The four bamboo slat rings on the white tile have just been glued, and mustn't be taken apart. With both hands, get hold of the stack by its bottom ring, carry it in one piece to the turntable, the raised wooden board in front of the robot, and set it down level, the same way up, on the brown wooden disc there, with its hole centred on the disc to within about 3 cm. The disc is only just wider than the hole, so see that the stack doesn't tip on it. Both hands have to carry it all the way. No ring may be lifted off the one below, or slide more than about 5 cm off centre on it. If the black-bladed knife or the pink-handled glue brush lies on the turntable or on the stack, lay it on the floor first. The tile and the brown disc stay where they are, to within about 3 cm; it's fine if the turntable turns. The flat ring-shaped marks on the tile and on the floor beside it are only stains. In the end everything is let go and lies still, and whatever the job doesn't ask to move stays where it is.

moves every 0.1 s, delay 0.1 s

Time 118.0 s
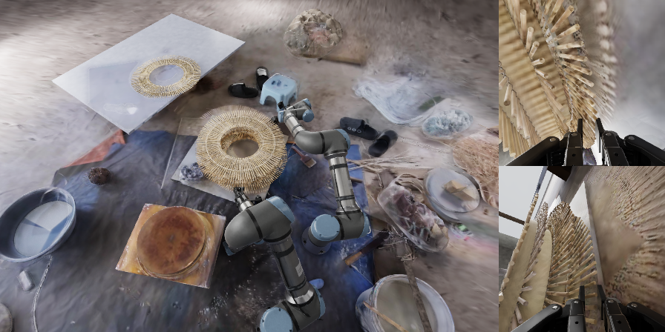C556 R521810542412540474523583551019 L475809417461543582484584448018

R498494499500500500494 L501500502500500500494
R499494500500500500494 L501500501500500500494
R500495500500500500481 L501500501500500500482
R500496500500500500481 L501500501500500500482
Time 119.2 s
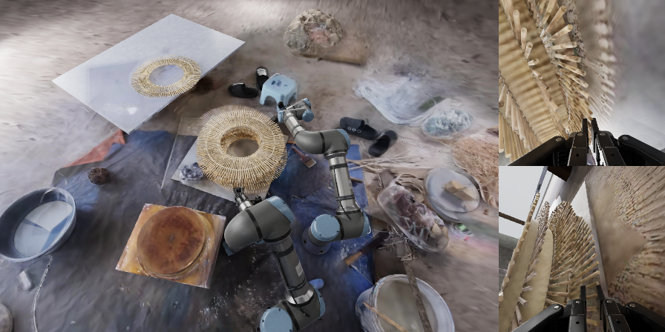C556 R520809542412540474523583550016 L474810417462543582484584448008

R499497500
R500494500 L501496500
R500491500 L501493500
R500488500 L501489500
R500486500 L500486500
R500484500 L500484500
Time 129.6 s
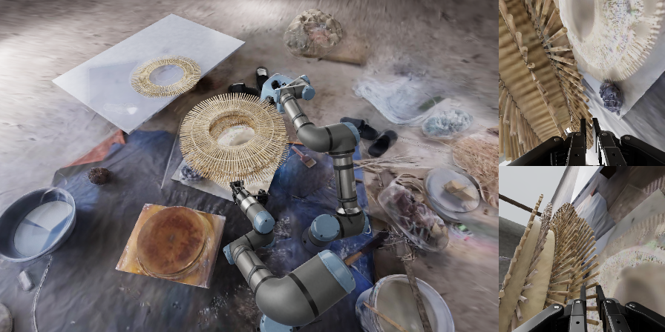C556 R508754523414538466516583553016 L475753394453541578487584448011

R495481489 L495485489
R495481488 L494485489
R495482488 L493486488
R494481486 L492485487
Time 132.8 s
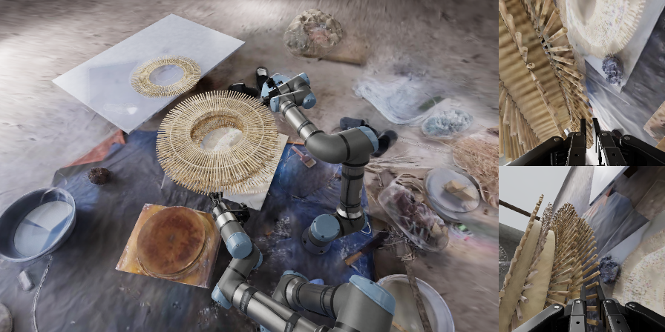C556 R497727492412538471519583552016 L456727366457541580484584448011

R493489479501502500490 L485490483
R493489479 L485490483500502500490
R493489478 L485490482
R493489478500502501490 L485490482
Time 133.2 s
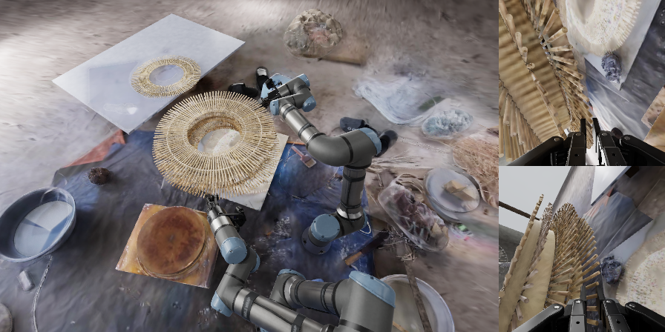C556 R495724488412539473520583552016 L452725362459542581483584448011

R494491482 L488492486
R494491482 L488493486
R493491482 L488493485500501500490
R493491480501501500490 L487493484
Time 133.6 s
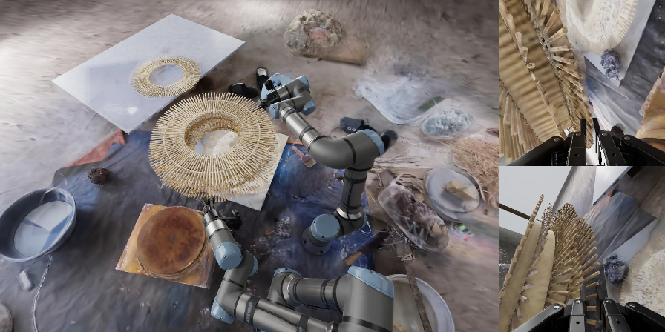C556 R494723483411538474521583551016 L449723358459541581483584449011

R492491479 L486493482500502500490
R492491478 L486493481
R491491477501502500490 L485493481
R491491477 L485492481
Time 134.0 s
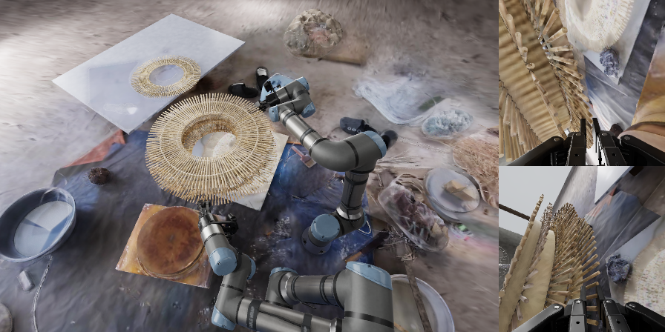C556 R492721479411538474521583551016 L447722354460541582482584449011

R491491477 L485492481500502500490
R493493482 L488494485
R493494481 L489494485
R493494481 L489495484
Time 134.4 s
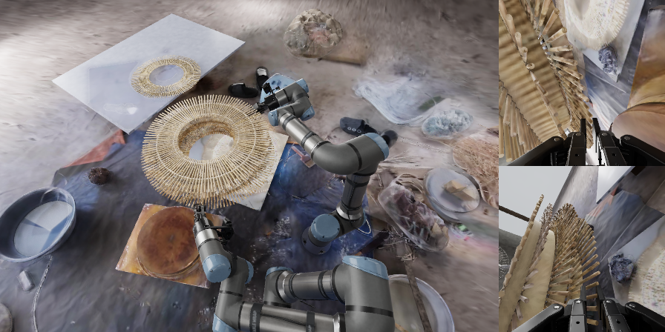C556 R490720474411538476522583551016 L443720349461542582481584449011

R492494479 L489495482
R491494478 L488495481
R490494477500501500490 L488495480
R490494477 L487495479
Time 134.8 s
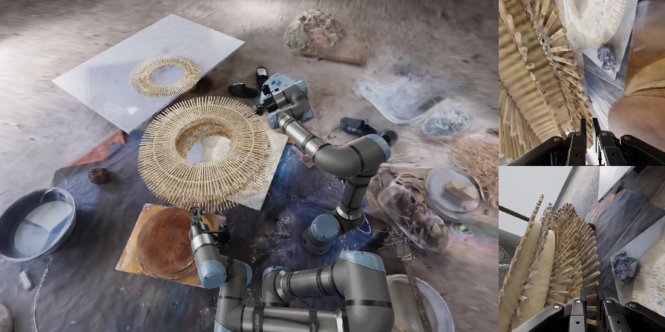C556 R488719469411539476522583551016 L440719345462542582481584449011

R490494476 L487495479
R490494476 L487495479501501500490
R492495481 L490496483
R492496481 L491497483
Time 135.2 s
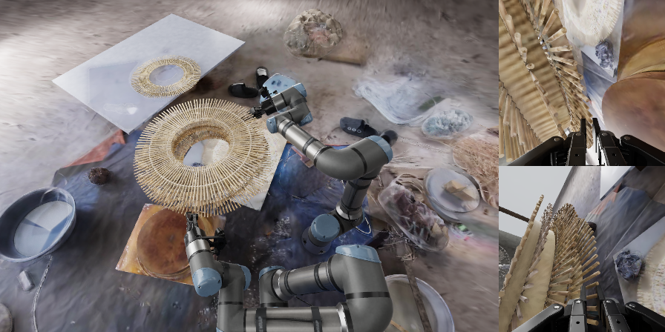C556 R486718464411539476523583551016 L438718340462541583481584449011

R492496481 L492498482
R491497479 L491498480
R490497478 L491498479
R489497477 L491498478
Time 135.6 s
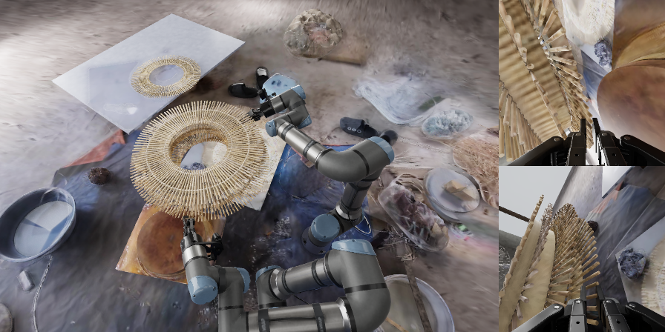C556 R484717460411539476523583551016 L436718336462541583481584450011

R489497477 L491498478
R489497476 L491498477
R489497476 L491498477
R491497481 L492498482
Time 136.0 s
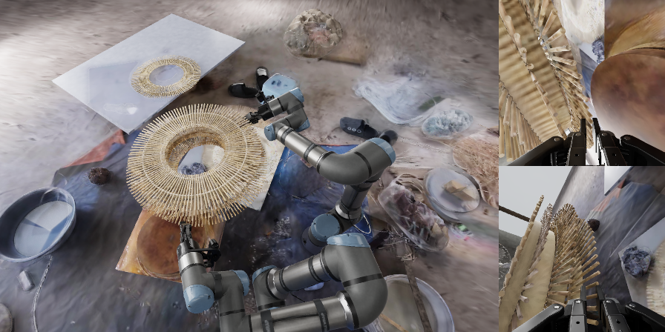C556 R481717454411539476523583551015 L433718330462541583481584449011

R491498481501499501490 L493499482500499500490
R491498481 L494499481
R490499479 L494500479
R489499478500498501490 L494500478500498499490
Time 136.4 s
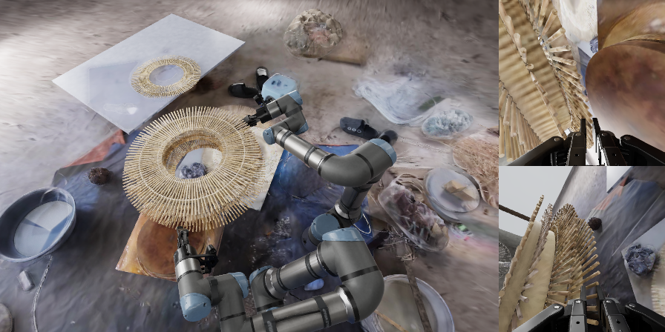C556 R479717450411539476522583551015 L432717326462541583481584449011

R488499477 L493500477
R488499477 L493500477
R488499476 L493500476
R488499476501498500490 L493500476
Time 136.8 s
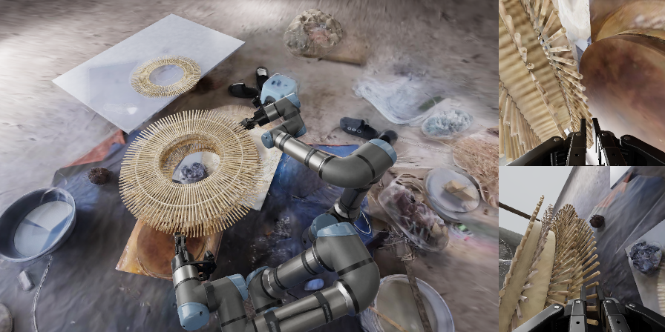C556 R477717445411538475521583551015 L431718321461541582482584449011

R491499481 L495500481
R491499481 L496500481500499500490
R491500481 L496500481
R490500479500498500490 L496501479500498500490
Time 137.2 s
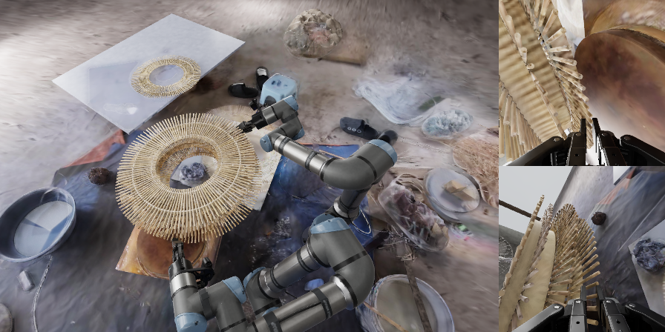C556 R474717440411539474521583552015 L429718315460542582482584449011

R489500478 L496501477
R488500477 L496501476
R488500477500498501490 L496501476501498500490
R488500477 L496501476
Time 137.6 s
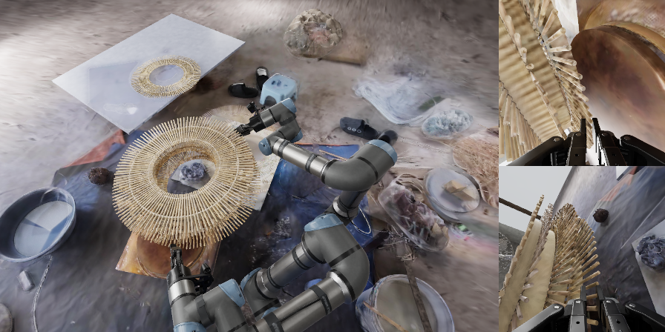C556 R472718436412539473521583552016 L428718310459542581483584448011

R488500476 L495502476
R491500481 L496502481500498499490
R491500480501498500490 L497502480
R491500480 L497502480
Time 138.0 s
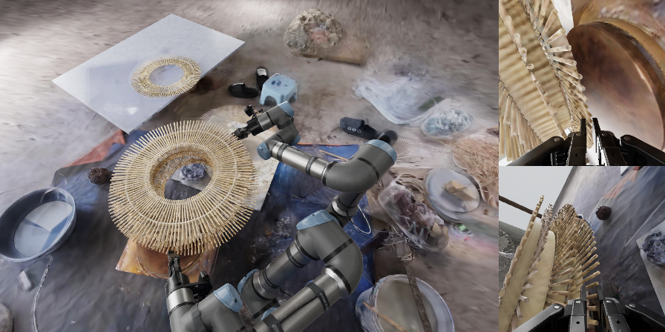C556 R469718431412538472520583552015 L427719304458541581483584448011

R490500479501497500490 L497501478500498499490
R489499477 L497501477
R489499477 L497501476
R489499476 L497502476501498500490
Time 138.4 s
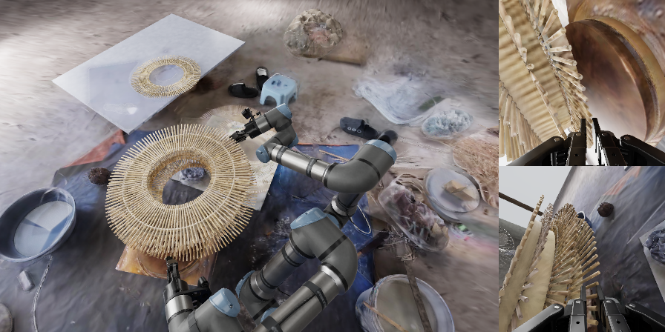C556 R467719426413539471519583553016 L427719299457542580484584448011

R489500476500498501490 L497502475
R489500476 L497502475
R491500480 L497501480
R491499480 L497501480500499499490
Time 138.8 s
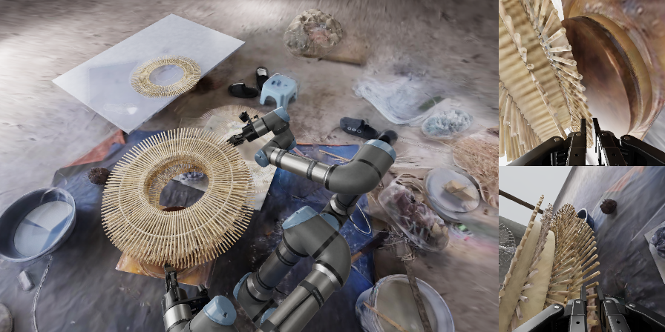C556 R464719420413539470518583553016 L426719293455541579484584448011

R491498480500498501490 L497501480
R491498479 L497501479500498499490
R491498477 L497501477
R491498476500498500490 L497500476
